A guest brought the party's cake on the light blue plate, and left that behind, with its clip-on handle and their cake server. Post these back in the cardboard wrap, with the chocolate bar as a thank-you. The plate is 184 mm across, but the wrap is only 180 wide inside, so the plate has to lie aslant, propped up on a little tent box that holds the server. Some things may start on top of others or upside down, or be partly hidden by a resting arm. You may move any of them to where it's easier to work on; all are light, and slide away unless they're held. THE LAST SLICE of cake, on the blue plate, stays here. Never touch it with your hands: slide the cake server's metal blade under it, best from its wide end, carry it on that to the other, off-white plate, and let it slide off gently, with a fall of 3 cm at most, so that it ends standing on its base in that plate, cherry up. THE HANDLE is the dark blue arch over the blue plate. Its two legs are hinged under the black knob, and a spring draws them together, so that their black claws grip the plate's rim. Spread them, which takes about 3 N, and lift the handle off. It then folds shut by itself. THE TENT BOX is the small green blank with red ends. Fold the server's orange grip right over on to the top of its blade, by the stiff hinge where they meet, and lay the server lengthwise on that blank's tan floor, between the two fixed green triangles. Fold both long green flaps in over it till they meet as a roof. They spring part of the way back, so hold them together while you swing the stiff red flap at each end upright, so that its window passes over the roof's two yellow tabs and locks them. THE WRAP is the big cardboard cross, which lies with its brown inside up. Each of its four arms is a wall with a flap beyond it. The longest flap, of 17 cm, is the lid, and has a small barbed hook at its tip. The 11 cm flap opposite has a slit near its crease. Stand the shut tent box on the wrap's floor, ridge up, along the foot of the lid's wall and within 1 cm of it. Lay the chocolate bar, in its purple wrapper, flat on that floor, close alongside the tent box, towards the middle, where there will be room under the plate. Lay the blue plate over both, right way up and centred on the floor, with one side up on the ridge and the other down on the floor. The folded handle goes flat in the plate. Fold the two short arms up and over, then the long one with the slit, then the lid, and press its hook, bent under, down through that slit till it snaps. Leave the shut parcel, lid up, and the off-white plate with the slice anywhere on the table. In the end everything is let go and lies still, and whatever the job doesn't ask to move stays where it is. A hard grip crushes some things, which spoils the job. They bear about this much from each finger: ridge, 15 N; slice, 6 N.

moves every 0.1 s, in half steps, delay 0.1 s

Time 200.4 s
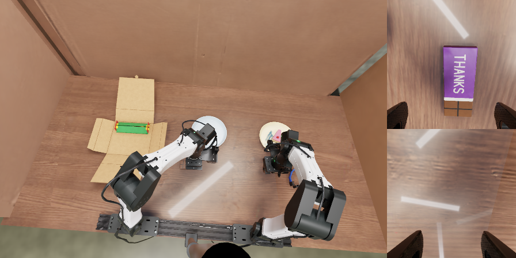C564 R591718307500600496600500499048 L506717318505600503497503400070

R567478511508538499500 L478536486493498511500
R575478508506542497500 L478536486493498511500
R563478510506536497500 L480536484491498511500
R569478509506540497500 L480536484491500511500
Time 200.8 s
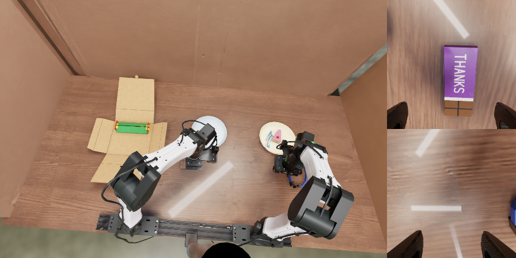C564 R602717306500600497598500480048 L506717318505600503497503400070

R573478509506540497500 L483530488493500509500
R567478509506538497500 L485524489495500507500
R561482506506536497494 L485522489495500507500
R553484507506532497494 L487522489495500507500
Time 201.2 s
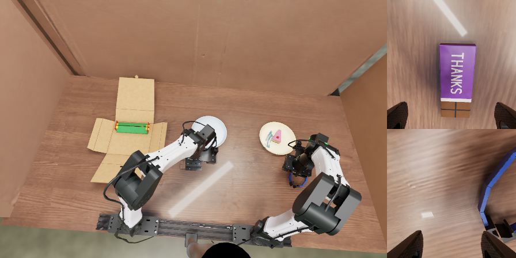C564 R612718306500600498593499463046 L505719318503600502497502400070

R551484507506530497500 L487520489495500507500
R539484508504524498500 L487520491495500507500
R529488509506518497500 L487520491497500506500
R521494510506512497500 L487520491495500507500
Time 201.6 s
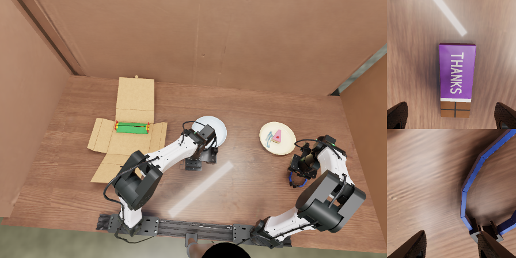C564 R617719305499600497588499453043 L505719318503600502497502400070

R519496508504510498500 L487520489495500507500
R517500508504508498500 L487520491494500505500
R515500507504508498500 L487520491494500505500
R515500505504508498500 L487520489494500505500
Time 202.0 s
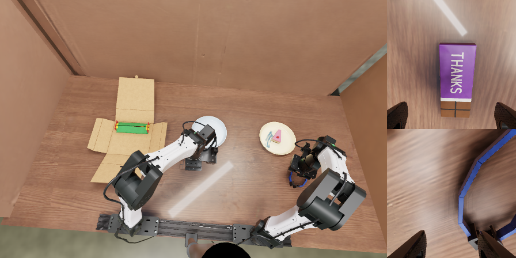C564 R618721306500600497587499451043 L505719318503600502497502400070

R510502501504508498500 L487520489494500505500
R508500497502508500500 L487520491494500505500
R506498495500506500500 L489520491496500504500
R506496495500506500500 L489518491496500504500
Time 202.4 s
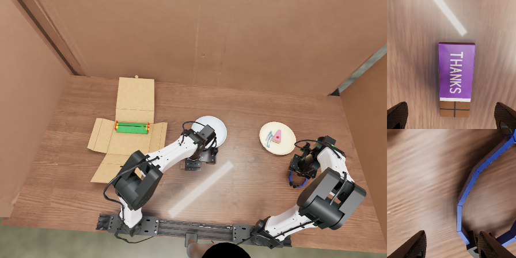C564 R619722307501600499587499451043 L505719317503600502497502400070

R506494495502506500500 L489518491494500505500
R506494497502506500500 L489518491494500505500
R506492497502506500500 L489518491496500504500
R506492497502506500500 L489518491494500505500
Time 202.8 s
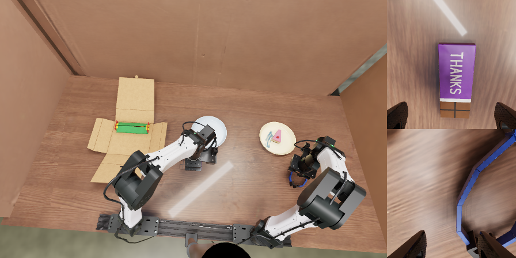C564 R619722307500600499587499451043 L505719318503600502497502400070

R506492497502506500500 L489518491494500505500
R506492497502506500500 L489518491494500505500
R506492497502506500500 L489516491494500505500
R506492497502506500500 L489516491494500505500
R504492498502506500500 L489516491496500504500
R502492500 L489516491496500504500
R500492502 L489516493496500504500
R500492502 L491514495
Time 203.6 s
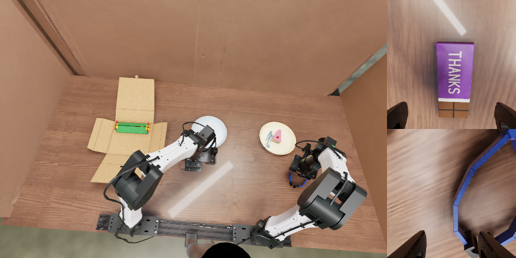C564 R620722306500600499586499449043 L504719317503600501497501400070

R500492502 L491514495
R500492502 L491514495
R500492502 L491514495
R500492502 L494512497
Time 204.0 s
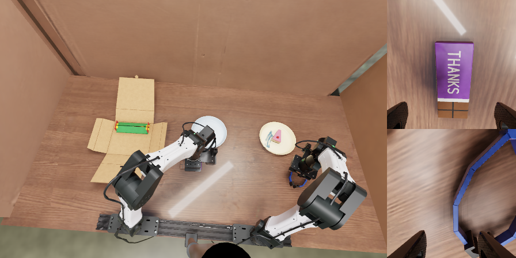C564 R620722306500600499586499449043 L504720317502600501497501400070

R500492502 L494508499
R500492502 L496502500
R502492502
R502494502
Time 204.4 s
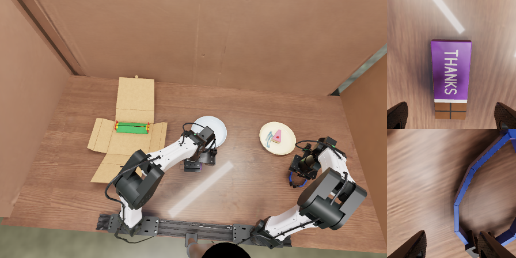C564 R619722306500600499586499448043 L504721316501600500497500400070

R502494504
R502494502
R502498502 L498506500
R502500502 L498510500
R502512500500502500495 L496520502
R504524500500502500495 L494530503
R504536498500502500494 L492538501498500502491
R499544494 L490536499498500502491
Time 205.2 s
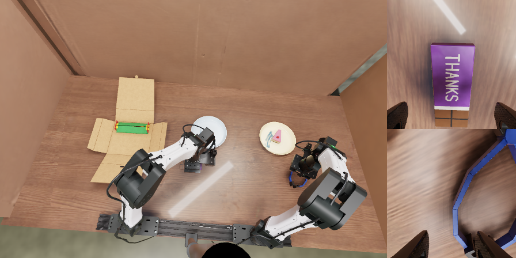C564 R620723307501600501585499448038 L504724317502600501497501400068

R495546490494502503500 L492530501
R495544490494502505500 L492524503
R495542490494502505500 L492520505
R495538490494502503500 L490520503
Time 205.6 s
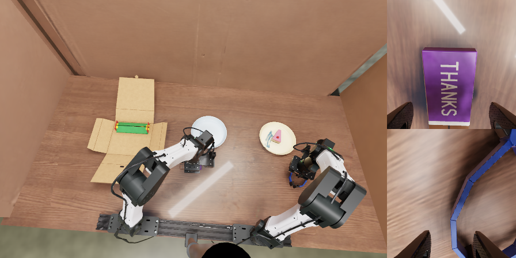C564 R621727307502600501585499447035 L503729316501600500497500400062

R495538490494502505500 L490520505
R495536490494502505495 L490518505498500502494
R497536490494500503495 L492516505498500502494
R495530490 L492510505
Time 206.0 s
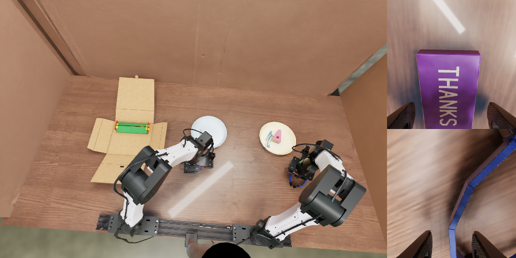C564 R621729307502600501584499446032 L503732316501600500498500400057

R495526490494500503500 L494504505
R495522492494500503500 L494504505
R495522492 L494504505
R495522492 L494504505
R495522492 L494504505
R495522492 L494504505
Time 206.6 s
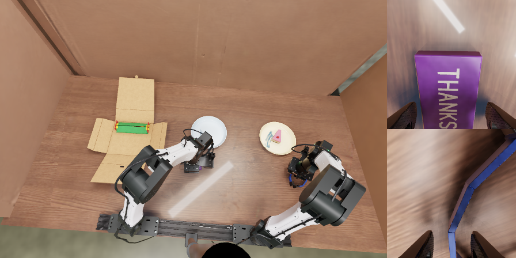C564 R621730307502600501584499446031 L503733316501600500498500400056

R495518492 L494504505
R498510496 L494502505
L494504505
L494504505
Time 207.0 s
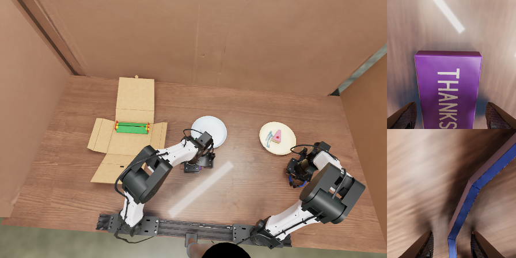C564 R620733306500600499584499446031 L503733316501600500498500400056

L494502505
R502500498500500500493 L494502505500502500495
R502500500500500500493 L494502505500502500495
R500500500500500500480 L496500504500500500485
R500500500500500500483 L498500502500500500487
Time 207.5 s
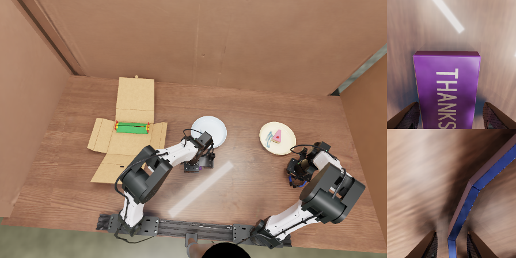C564 R620733306500600499584499446020 L503733316501600499497499400048

R500500500500500500485 L500498504500500500485
R500500500500500500493 L502498502500500500490
R500496500 L502494502500500500491
R500492500 L500492504500500500491
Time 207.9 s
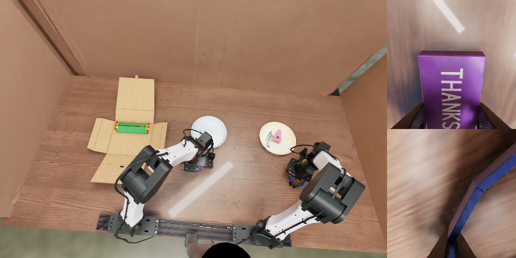C564 R620733306501600499584499446004 L503733316501600499497499400040

R500460500 L500454504
R500426502 L501418506
R497404510 L504390516506500495490
R503388530513500491497 L514370535515500486490
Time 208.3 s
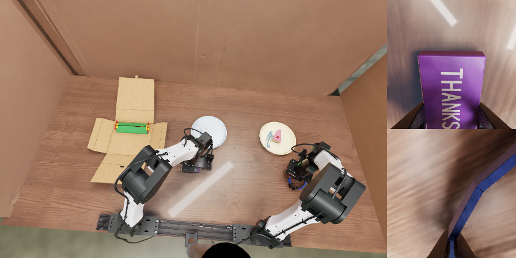C564 R618730303496600493584500446004 L500730313495600493497493400040

R487398548517494488497 L497380547516500484490
R459416554515488490497 L473400551515500486490
R459440546511488493497 L470428543511500491490
R452454545511490493497 L462446542509504491490
